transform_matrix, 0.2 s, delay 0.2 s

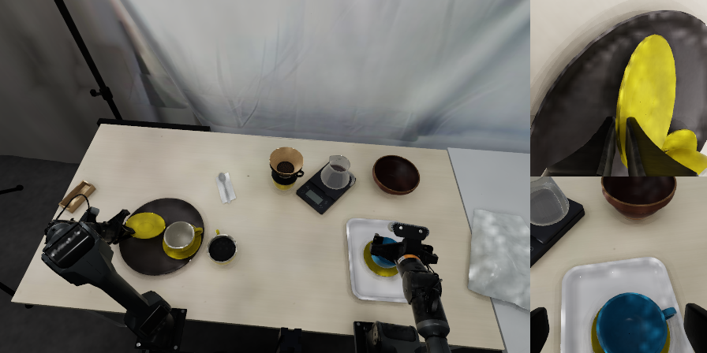R 238 -330 191, 73 -8 -68, -11 -99 0, 99. L 254 470 58, 39 -37 -84, 64 -55 54, 8. Camera -137 15 1023, 56 3 -83, 8 -100 2
right matrix: 0.672 -0.111 0.732 0.238 -0.076 -0.994 -0.081 -0.330 0.736 -0.002 -0.676 0.191; gripper: 0.099
left matrix: 0.661 0.639 0.395 0.254 0.750 -0.548 -0.370 0.470 -0.020 0.540 -0.841 0.058; gripper: 0.008

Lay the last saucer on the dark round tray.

right matrix: 0.673 -0.111 0.731 0.238 -0.075 -0.994 -0.081 -0.330 0.736 0.000 -0.677 0.191; gripper: 0.100
left matrix: 0.661 0.633 0.402 0.249 0.750 -0.553 -0.362 0.478 -0.007 0.541 -0.841 0.033; gripper: 0.006
